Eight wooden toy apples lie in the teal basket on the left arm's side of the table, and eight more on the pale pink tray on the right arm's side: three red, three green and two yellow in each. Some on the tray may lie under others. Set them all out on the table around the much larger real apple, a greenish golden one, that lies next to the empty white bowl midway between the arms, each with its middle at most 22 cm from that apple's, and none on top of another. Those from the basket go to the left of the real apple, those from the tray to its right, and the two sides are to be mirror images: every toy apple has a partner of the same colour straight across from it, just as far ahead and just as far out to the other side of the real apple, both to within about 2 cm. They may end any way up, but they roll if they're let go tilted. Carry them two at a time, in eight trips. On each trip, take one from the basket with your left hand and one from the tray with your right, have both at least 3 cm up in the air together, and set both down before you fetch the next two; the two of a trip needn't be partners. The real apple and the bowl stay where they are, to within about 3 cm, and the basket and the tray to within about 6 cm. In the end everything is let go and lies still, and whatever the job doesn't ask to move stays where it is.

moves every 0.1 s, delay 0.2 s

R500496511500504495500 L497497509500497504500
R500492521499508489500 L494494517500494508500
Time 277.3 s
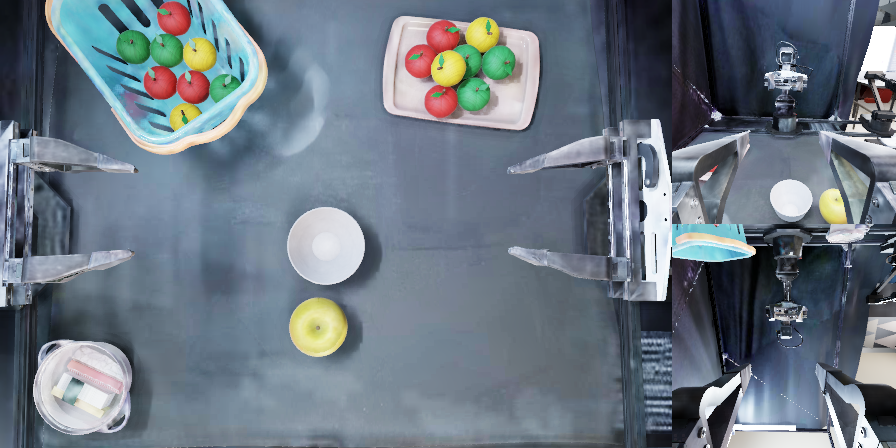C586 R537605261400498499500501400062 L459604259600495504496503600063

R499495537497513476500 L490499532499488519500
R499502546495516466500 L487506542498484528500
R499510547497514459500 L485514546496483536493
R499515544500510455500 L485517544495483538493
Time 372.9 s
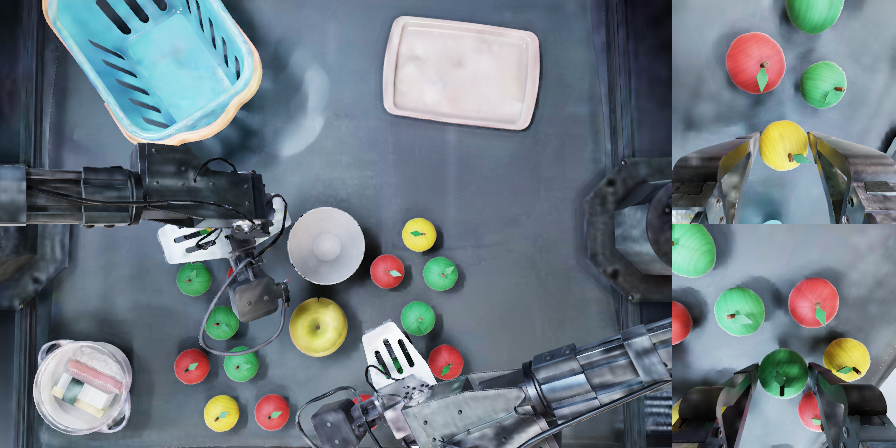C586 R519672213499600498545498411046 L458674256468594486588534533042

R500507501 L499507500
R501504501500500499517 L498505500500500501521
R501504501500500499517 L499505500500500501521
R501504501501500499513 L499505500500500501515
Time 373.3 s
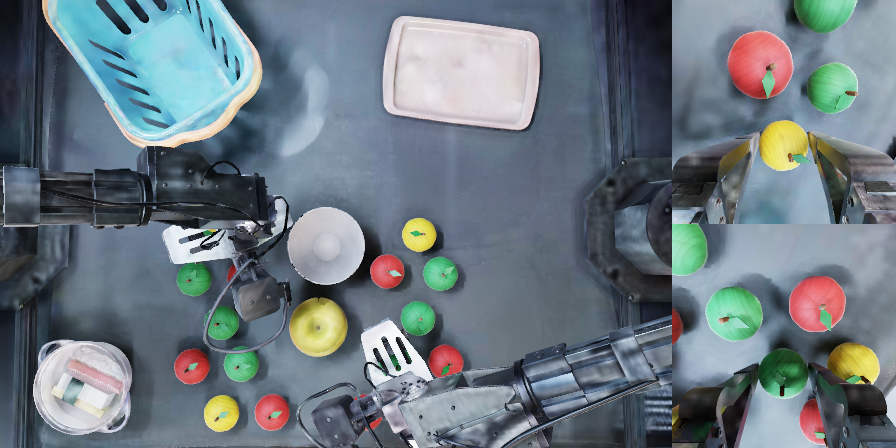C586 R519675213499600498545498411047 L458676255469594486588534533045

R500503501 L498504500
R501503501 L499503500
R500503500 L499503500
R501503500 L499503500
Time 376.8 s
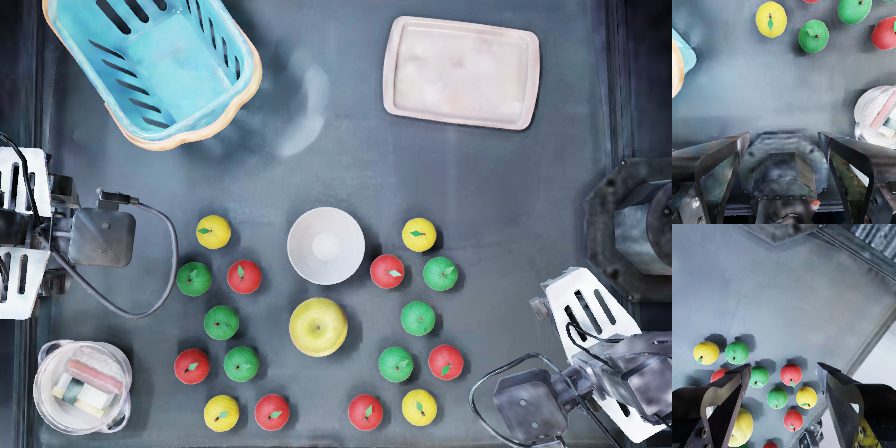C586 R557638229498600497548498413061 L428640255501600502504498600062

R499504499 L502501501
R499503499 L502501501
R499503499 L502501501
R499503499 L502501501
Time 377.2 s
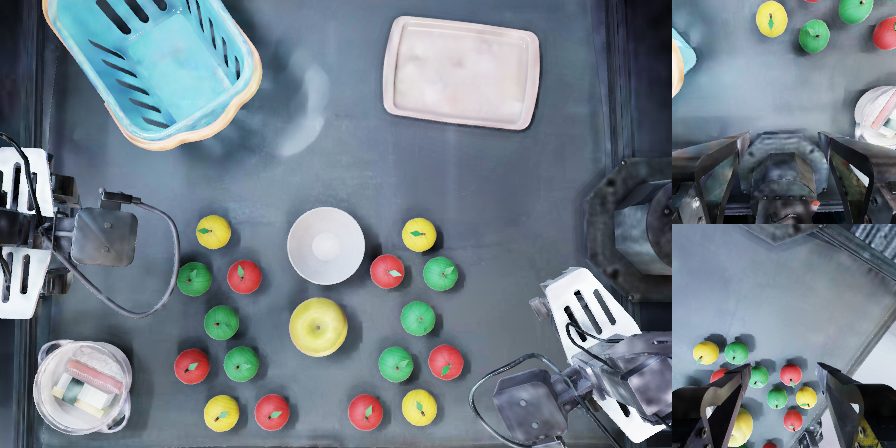C586 R557638229498600497549498413061 L428640255501600502504498600062

done
